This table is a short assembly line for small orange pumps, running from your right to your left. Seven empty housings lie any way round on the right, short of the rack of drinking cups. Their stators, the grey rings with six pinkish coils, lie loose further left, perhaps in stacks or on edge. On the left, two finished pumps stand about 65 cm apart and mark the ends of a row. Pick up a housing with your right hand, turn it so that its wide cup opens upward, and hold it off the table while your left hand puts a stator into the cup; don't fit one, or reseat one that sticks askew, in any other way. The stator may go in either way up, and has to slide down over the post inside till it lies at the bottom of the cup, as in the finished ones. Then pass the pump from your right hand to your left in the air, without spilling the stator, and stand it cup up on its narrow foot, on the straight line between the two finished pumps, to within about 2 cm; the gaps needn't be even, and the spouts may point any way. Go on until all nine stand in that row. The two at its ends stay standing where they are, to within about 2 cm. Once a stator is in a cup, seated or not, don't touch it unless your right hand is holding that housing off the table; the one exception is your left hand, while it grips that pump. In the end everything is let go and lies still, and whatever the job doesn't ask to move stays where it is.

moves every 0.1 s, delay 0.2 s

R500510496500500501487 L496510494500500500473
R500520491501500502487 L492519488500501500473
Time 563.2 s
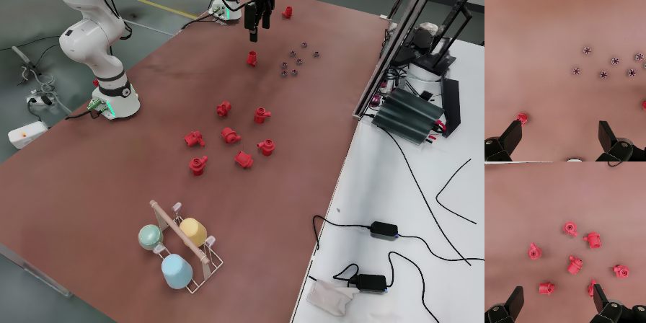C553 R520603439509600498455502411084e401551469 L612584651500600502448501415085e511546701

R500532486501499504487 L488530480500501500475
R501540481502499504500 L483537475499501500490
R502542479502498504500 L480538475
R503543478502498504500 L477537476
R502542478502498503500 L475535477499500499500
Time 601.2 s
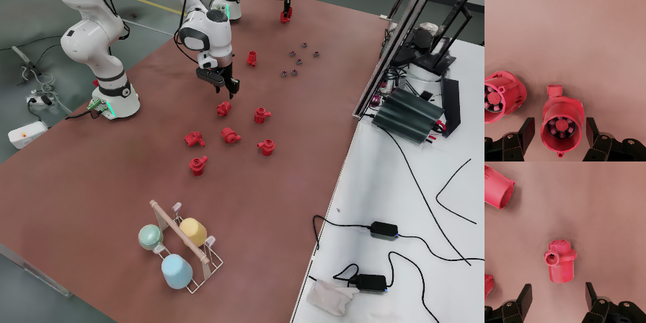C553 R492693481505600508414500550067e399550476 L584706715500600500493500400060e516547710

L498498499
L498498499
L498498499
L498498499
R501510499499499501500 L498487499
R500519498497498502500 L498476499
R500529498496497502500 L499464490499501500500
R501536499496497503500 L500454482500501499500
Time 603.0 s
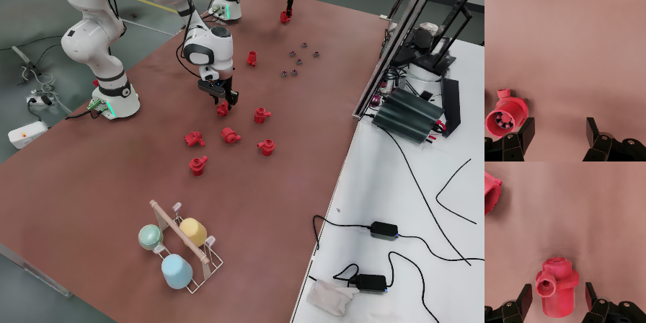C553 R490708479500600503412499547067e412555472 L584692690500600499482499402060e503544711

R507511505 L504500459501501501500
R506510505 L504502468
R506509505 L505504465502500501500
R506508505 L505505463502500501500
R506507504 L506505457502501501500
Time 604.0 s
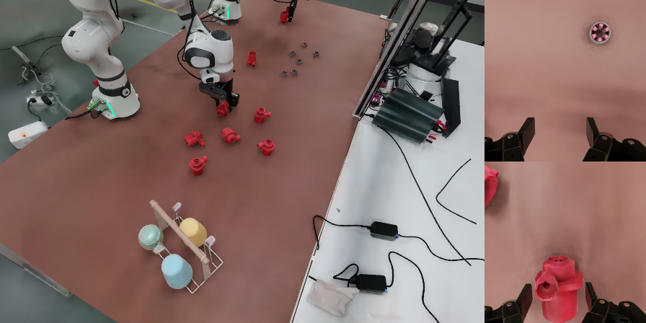C553 R492711480501600503412500547067e415557472 L585690663500600499473499404060e506545704

L505505464502500501500
L506505462502500501500
L507504456502501501500
L506505466
L506505464501500501500
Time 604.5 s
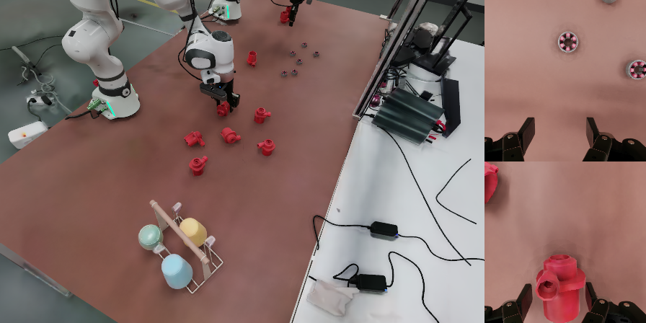C553 R492712480502600503412500547067e416557472 L585690649500600499468499405060e510547699

L507506462501500500500
L507505456501500500500
L506504466
R499499500500500500460 L506506464502500500500
R499499500500500500460 L507506463502500500500
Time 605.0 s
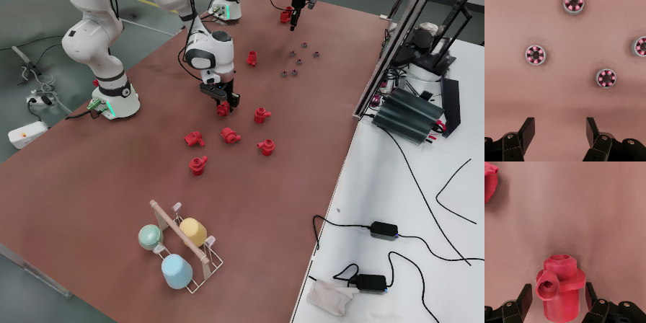C553 R492712480502600503412500547067e416557472 L585690634500600498464498407060e514549693

R499499500500500500460 L508506461502500500500
R499499500500500500460 L508509462502500500500
R498499500500500500460 L509512468503500500500
R498499500500500501460 L509514475
R498499500500500501460 L509514481503499499500
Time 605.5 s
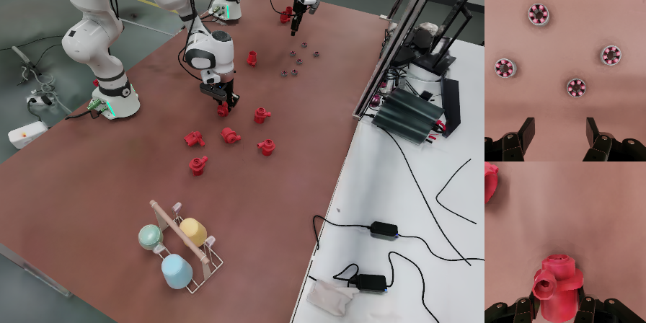C553 R492712480502600503412500547045e416557472 L585690620499600498460497408060e517552687

L509511487503499499500
L509512493502498498500
L509512498502498498500
L508513500502498498500
L509513500502498498500
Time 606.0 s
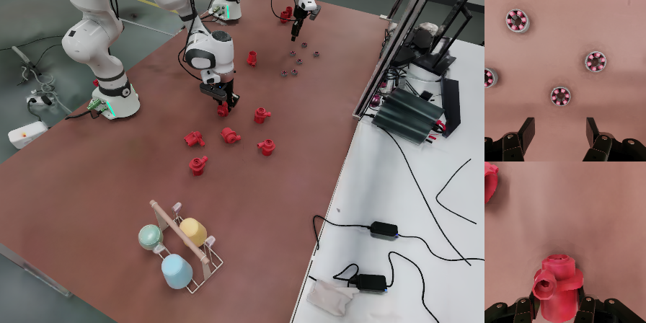C553 R492712480502600503412500547045e416557472 L585693614498600498458497409060e521555682

L509514499502498497500
L510514498502498497500
L510512498502498497500
L510509498502498497500
L510506499501498497500
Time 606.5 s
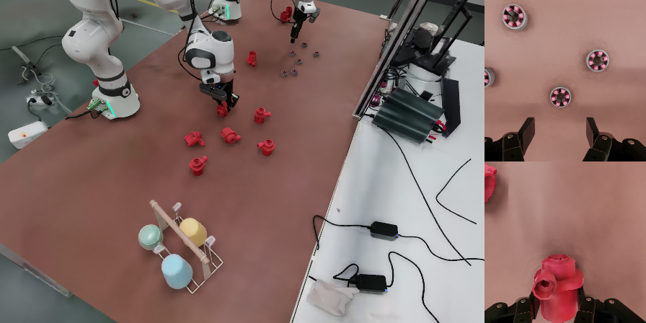C553 R492712480501600503412499547045e416557472 L585696614497600499458498409060e522556681

L510505499501498497500
L509504500501498497500
L509504500501498497500
L508504501502499497500
L506504501
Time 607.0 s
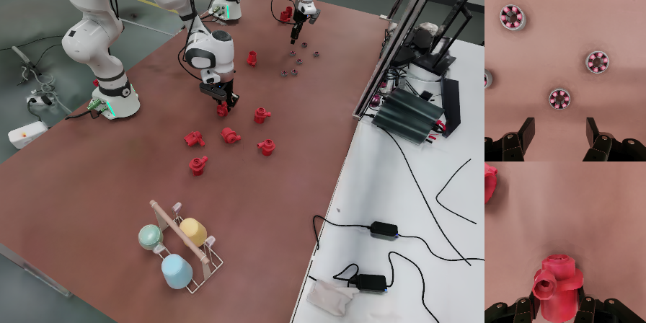C553 R492712480501600502412500547045e416557472 L586697613498600499458498409060e523557680

L504503501
L503501501
hold
L501499501
L501499502
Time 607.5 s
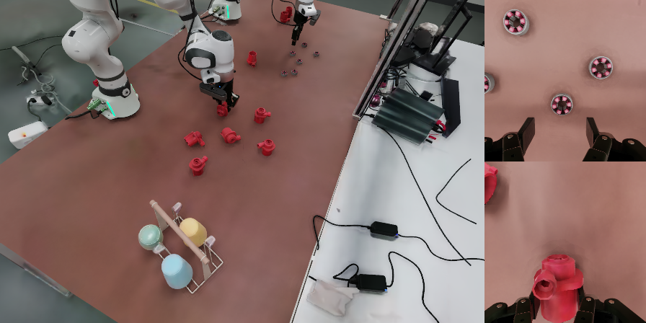C553 R492712480501600503412500547045e415557472 L587699613500600500459500409060e524558679

L500499502
L500499502
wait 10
R501490500 L499510500
R501479500 L499521500
R502465503504500497490 L499530500
R504453506509500494490 L499537499
R502455506510499493490 L500535499
R504460511511498491490 L500531498
R507467518513498490490 L501526498
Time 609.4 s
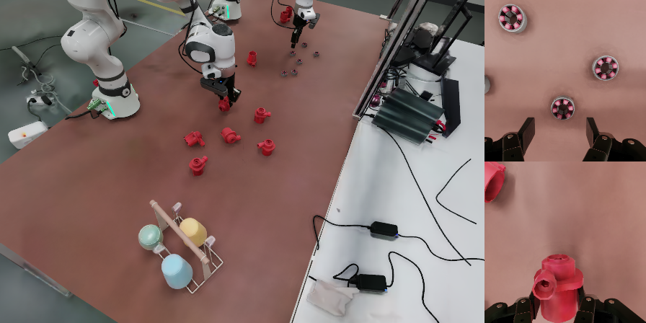C553 R494703482504600508413499549045e410554473 L587704614500600501459500409060e526560677

R508475522513498491490 L502520497
R513482527514498491490 L503517496
R518486531515499490490 L503514496
R520489530514499491490 L504513496
R525490532514499490490 L504510496
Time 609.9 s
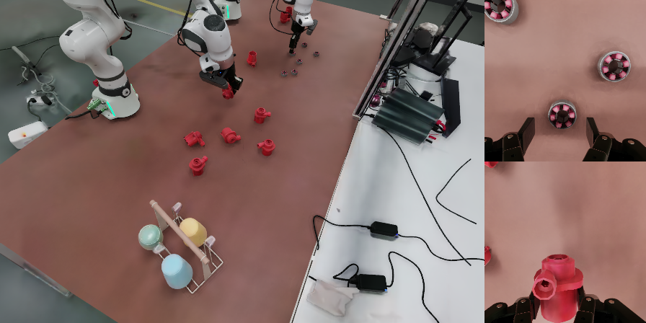C553 R498692490515595526413500549045e402551476 L587712614499600501459500409060e529563674

R528492534516499490490 L504508495
R528495531515499490490 L504506495
R531498532516500490490 L504506495
R533500533516500490490 L504506495
R531502530515500491490 L504506495
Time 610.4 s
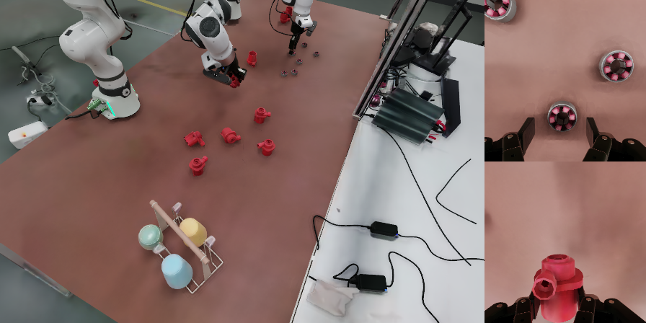C553 R505686504526586544413502549045e402551477 L587713614499600501459500409060e530564674

R533502532516500491490 L503506496
R534502533517501490490 L502505497
R532502530515501491490 L501503498
R532503530515501490490
R533502532516501490490
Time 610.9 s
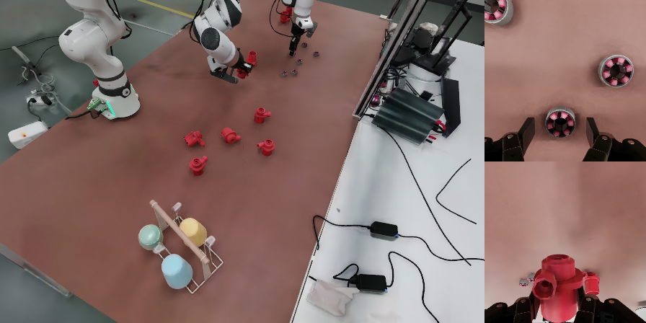C553 R514682518536572560413502549045e409554474 L587715613500600500459500409060e531565673

R530503529515501491490 L499498500
R531504530515501491490 L499498501500500500460
R533505531516502490490 L499498501500500500460
R531506529515502491490 L499498501500499500460
R531507530515502491490 L499498501500499500460
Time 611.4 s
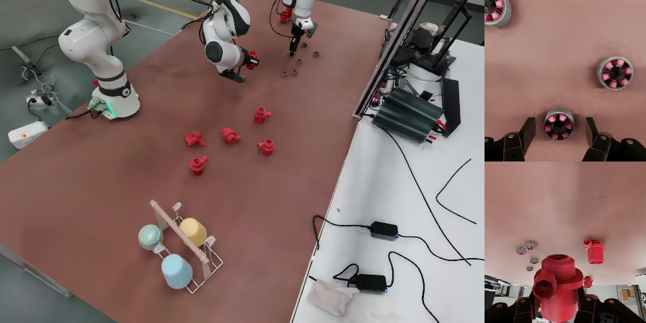C553 R523678531543553573413502550045e417558471 L588715613500600500459500409051e531566672

R532507532516502491490 L499498501500500500464
R530508530514502491490 L499498501500500500464
R531509532515502491490 L499498501500500500464
R531510534515502491490 L499498501
R529511532513503492490 L499498501
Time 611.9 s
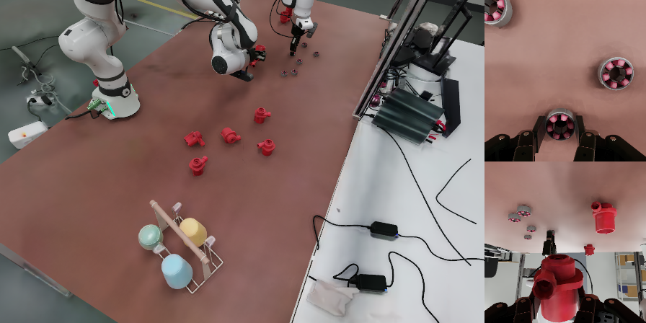C553 R532673544548530582413502550045e428566467 L588715613500600500459500409036e531566672

R529513533513503493490 L499486501
R529513535514503493490 L499475501
R526514531512502494490 L496461498
R522517525509502495490 L491451496500501501490
R518519519506503496490 L488449494
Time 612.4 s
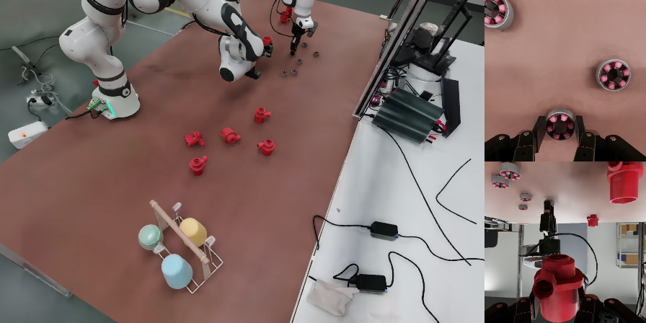C553 R541669556551507586414502551045e438576464 L588713612500600500459500409036e530564673

R513520511503503498490 L481451489500502501490
R508520507 L476455485
R505520504 L471459481500503502490
R502519503498502501490 L475470486
R501520503498502501490 L476471484
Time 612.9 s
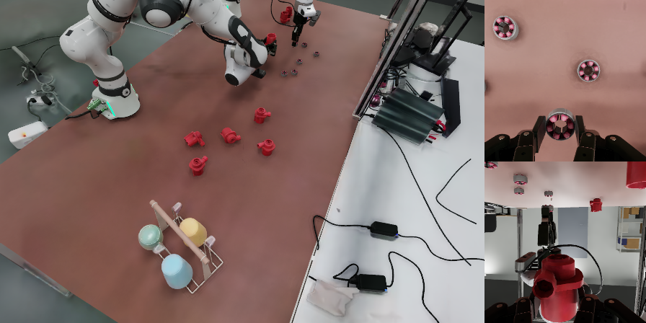C553 R546669562551497586414502551045e444584464 L586696608501600500457500409036e523558678

R501519503498502501490 L477470482500501502490
R501517502 L475466478501502502490
R502512500 L479471481
R502505499 L479469479
R502500499 L479468478500502501490
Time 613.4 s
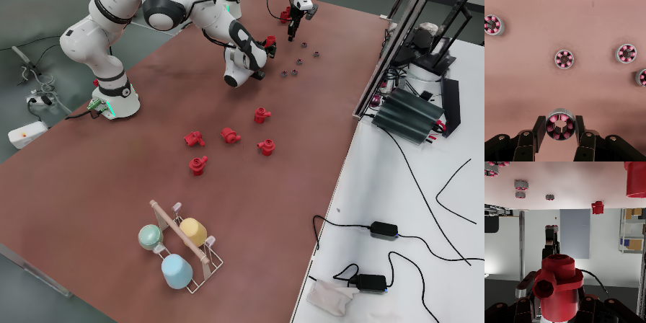C553 R546673563553497585415502553045e445586464 L578686601500600500455500411036e517554680

R501497499 L477465476
R499497500 L481471481
R498498500 L479469480500502501490
R497498500 L479468479
R497498500 L477465476501503501490
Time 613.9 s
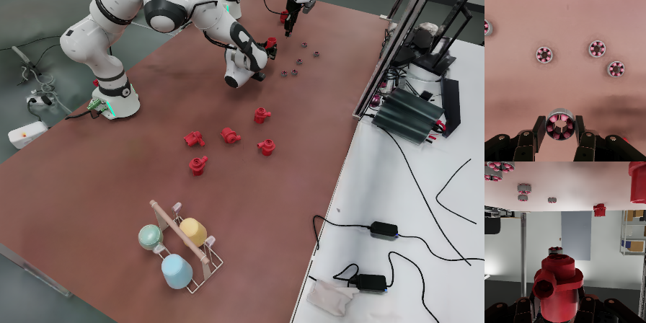C553 R547674562553498585416502553045e446588464 L571675592501600499453500412036e513552681

R497498499 L481471480
R497498499 L479472478
R498498499 L478473476501502501490
R497498499 L475471473
R497499499 L479476477
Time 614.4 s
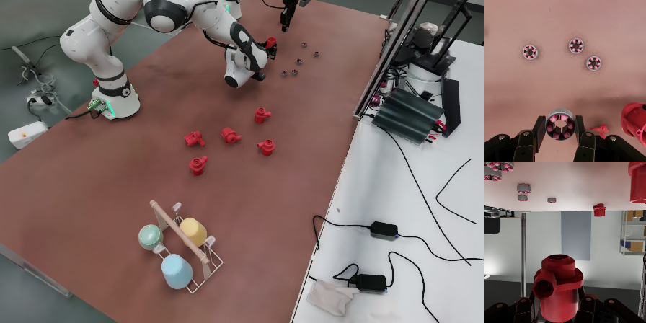C553 R547674563553498585415502553045e446588465 L563665585500600499451500413036e510551682

R497499499 L477480474501503500490
R497500499 L475485471501503501490
L474488469501503501490
L475494467501503501490
L479499469
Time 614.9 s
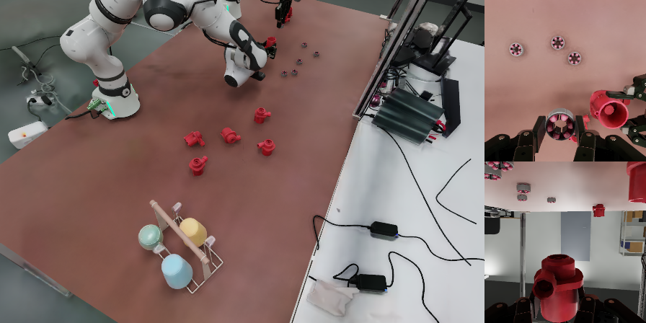C553 R546673563553499585415503553045e445587465 L555657576501600499450500414036e508551680

L483504472
L487506476
L492506480
L493505483
L494504484
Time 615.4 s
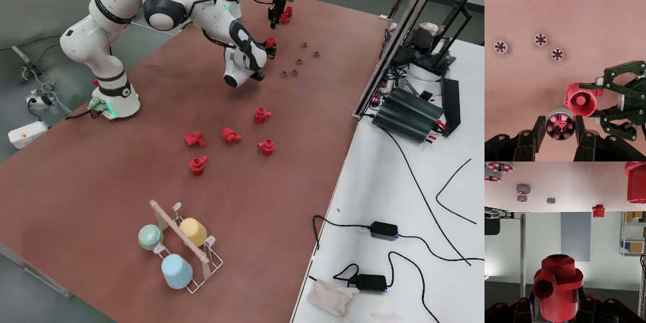C553 R546674562553499585415502553045e445586465 L547655568501600499448500415036e507553677

L493503485
L493503485
L492503485
L493504486
L495504488
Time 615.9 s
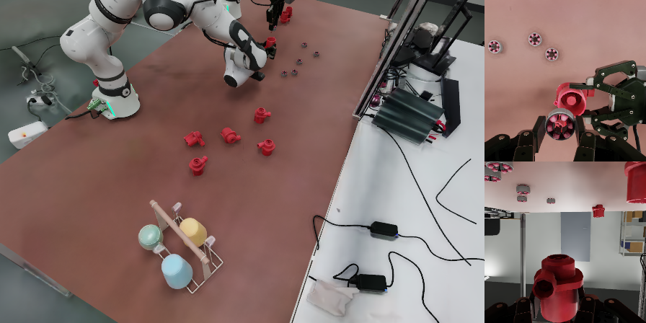C553 R546674562553499585415502553045e445586465 L545656565501600499448500414036e508554675

L497504490
L498503492
L499503493
L498502493
L499502493
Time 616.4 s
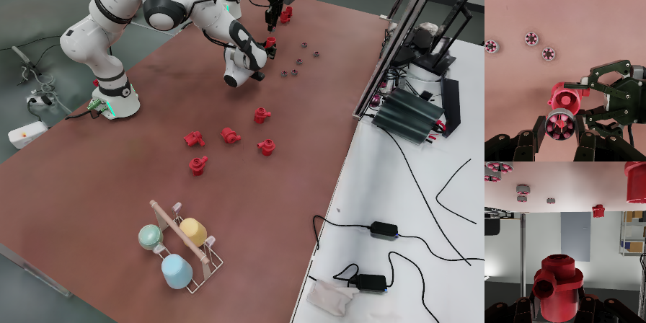C553 R546674562553499585415502553045e445586465 L544656563501600499448500415036e508555674

L500502495
L501502497
hold
hold
L500498502
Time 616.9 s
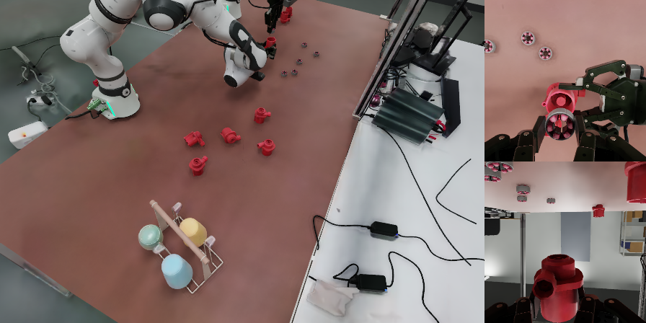C553 R546674562553499585415502553045e445586465 L543657561500600500448500415036e509556672

L499498502
L499498502
L499499502
L499499502
L500499502
L500499502
L500499502
L500499502
L500499502
L500499502
L500499502
L500499502
L499499502
L499499502
L499500502
L499500502
L499501502
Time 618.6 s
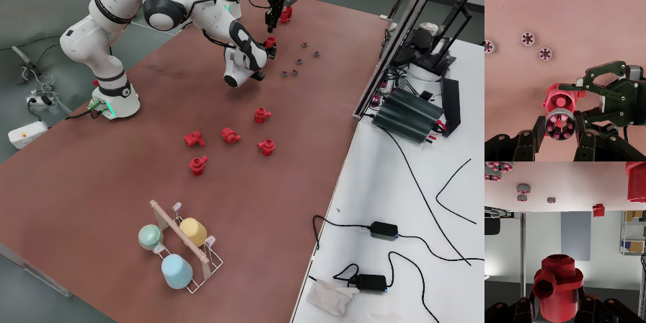C553 R546673562553499585415502553045e445586465 L543657561500600500448500415036e510556672

L500501502
hold
hold
hold
hold
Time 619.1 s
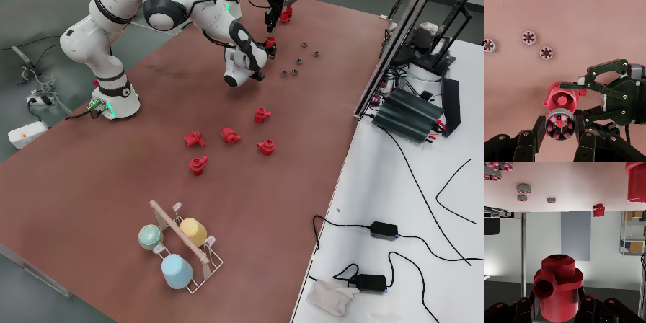C553 R546673562553499585415502553045e445586465 L543657562500600500448500415036e509556672

L503505498499501499490
L505510497498501498490
L505515497498501497490
L505519497498501497490
L503518497498500497490
L502517496
L502512496
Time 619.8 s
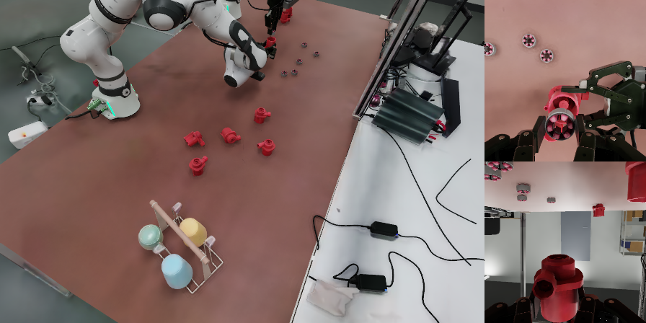C553 R546673562553499585415502553045e445586465 L544660562502600499447501416036e509556672

L502508495
L502505494
L502504494
L501505494
L501505494
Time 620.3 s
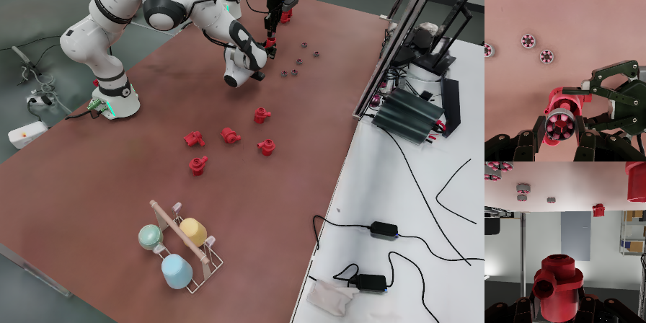C553 R546673562553499585415502553045e445586465 L544663562503600499446501416036e509556672

L501507494
L501509494
L501511494
L501512494
L501512494
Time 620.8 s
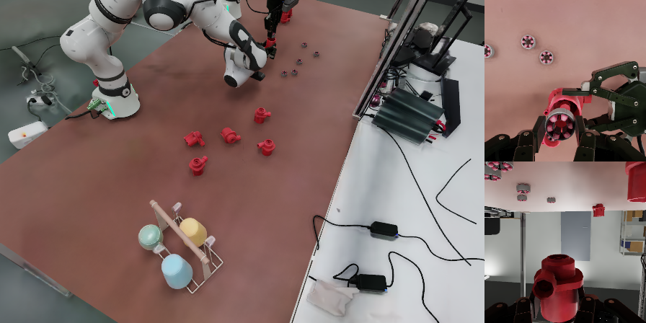C553 R546673562553499585415502553045e445586465 L545663562504600498446500416036e509556672

L501512493
L501512493
L501511492
L501511492
L501510492
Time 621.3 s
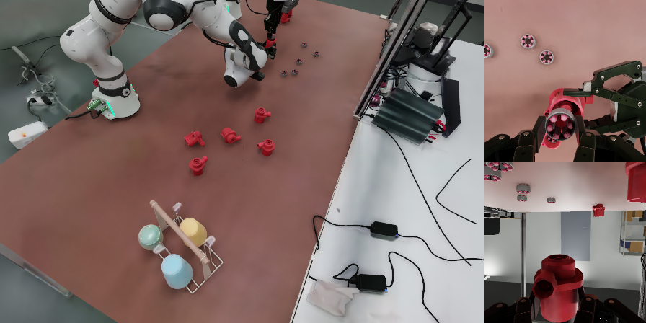C553 R546673562553499585415502553045e445587465 L545665563504600498446500416036e509556672

L501510492
L501510492
L501510493
R501498502 L501508494
R501495502 L501506495
R501493503 L501504495
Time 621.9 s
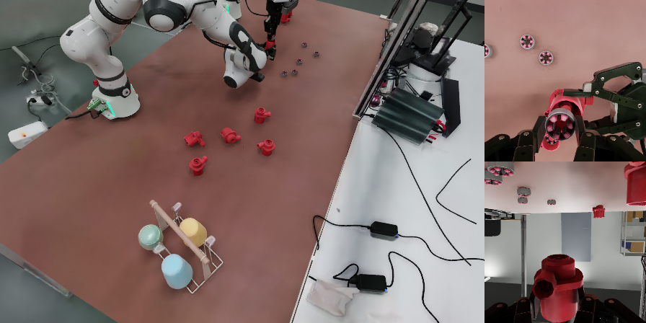C553 R546675562553499584416501553045e445587464 L545666562504600498447500415036e509556671

R501493503 L501504495
R501494503 L500504495
R500494503 L500505496
R499495503 L499505496
R499495503 L499506496
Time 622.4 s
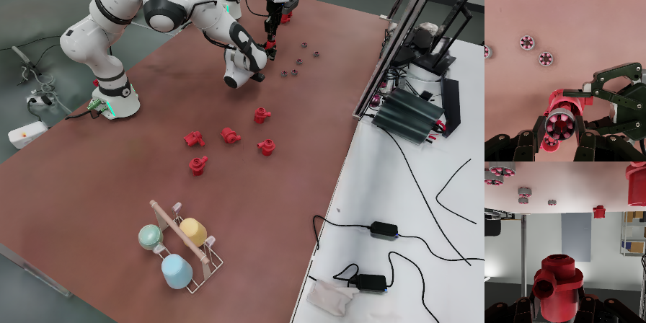C553 R547675562553499585415502553045e446587464 L545666562505600498447500415036e510557671

R499495503 L499506496
R499496502 L499506497
R499503496 L499499501
R499502496 L498494503
R499502496 L499492499
R499502496 L500490496500500502490
R499502496 L500490496
R499503497 L499491496
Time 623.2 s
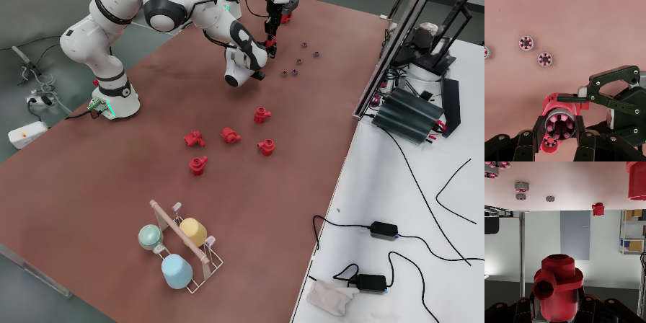C553 R547673563553498585415502553045e445587464 L545667561505600497447500415036e510557671

R498504498 L499493497
R497505499 L498495498
R497505500 L498495499
R497504500 L498495499
R498503500 L498495500
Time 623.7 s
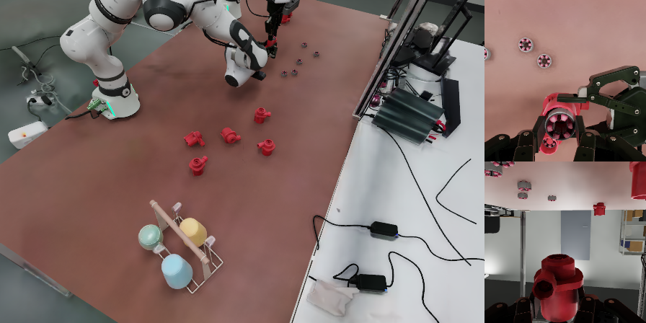C553 R547672562553498585415503553045e445587464 L546666560504600497447500415036e510557670

R499502500 L499495499
L499496499
L499498499
L499500499
L499501499
